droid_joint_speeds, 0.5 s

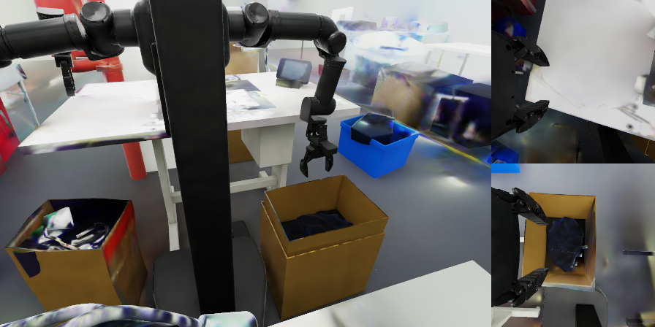R joints 27 -86 52 -93 92 -13 11, -19 -547 -233, -10 -9 -99, -3 100 -8, 105. L joints 39 81 43 -130 -18 45 -100, 324 460 153, -2 10 -100, -98 -21 0, 86. Camera -929 67 465, 82 -24 -52, -28 -96 0

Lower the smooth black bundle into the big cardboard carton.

done
